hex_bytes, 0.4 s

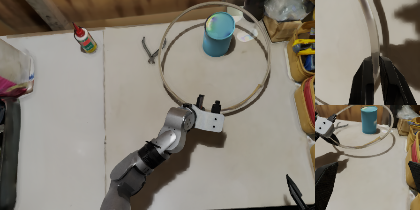R 272 665 14, -36 24 90, 93 1 37, 82. L 58 804 189, 40 86 33, -19 43 -88, 7. Camera 858, -9 96 26, 100 10 0

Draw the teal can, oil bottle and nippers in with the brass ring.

8008008008008008000007FC7FC8008058127FBFFF
